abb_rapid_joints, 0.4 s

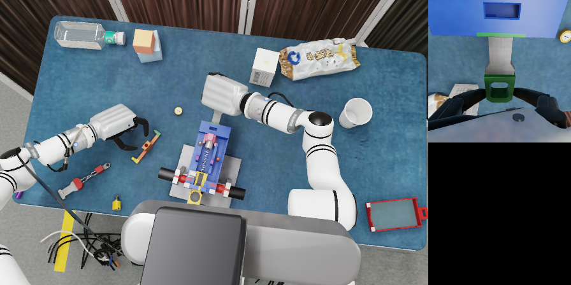R joints 89 -100 -38 -28 -88 57 26, 535 3 119, 29 -5 -96, 10 99 -2, 31, tips -10 73 129, -9 127 135, -15 88 81, -33 87 76, -52 92 73. L joints -36 -86 -19 -46 -36 -50 109, 403 211 54, -31 -56 -76, 87 -49 0, 35, tips -7 69 138, -6 127 145, 6 89 89, 23 90 84, 42 97 82. Camera 197 -20 1105, 21 3 -98, 13 -99 0
T_ROB_R: MoveAbsJ [89.3,-100.3,-38.3,-28.1,-87.9,57.5,26.1], vmax, fine, tool0;
T_ROB_R: g_MoveTo 31.4;
T_ROB_R: Set_thumb [-9.8,73.5,129.3];
T_ROB_R: Set_index [-8.5,127.2,135.4];
T_ROB_R: Set_middle [-15.0,88.0,80.8];
T_ROB_R: Set_ring [-32.8,87.3,75.8];
T_ROB_R: Set_little [-51.9,92.3,72.8];
T_ROB_L: MoveAbsJ [-35.6,-85.9,-18.8,-45.6,-36.1,-50.5,109.2], vmax, fine, tool0;
T_ROB_L: g_MoveTo 35.3;
T_ROB_L: Set_thumb [-7.2,69.4,138.1];
T_ROB_L: Set_index [-5.7,126.5,145.0];
T_ROB_L: Set_middle [5.6,88.9,88.8];
T_ROB_L: Set_ring [23.4,89.9,84.1];
T_ROB_L: Set_little [41.9,96.8,81.7];

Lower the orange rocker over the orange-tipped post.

T_ROB_R: MoveAbsJ [90.7,-98.4,-37.4,-32.8,-86.6,57.1,23.0], vmax, fine, tool0;
T_ROB_R: g_MoveTo 0.0;
T_ROB_R: Set_thumb [-9.7,73.3,129.3];
T_ROB_R: Set_index [-8.5,126.7,135.3];
T_ROB_R: Set_ring [-32.8,87.3,75.9];
T_ROB_L: g_MoveTo 41.3;
T_ROB_L: Set_thumb [-7.2,69.5,138.0];
T_ROB_L: Set_index [-5.7,125.9,144.9];
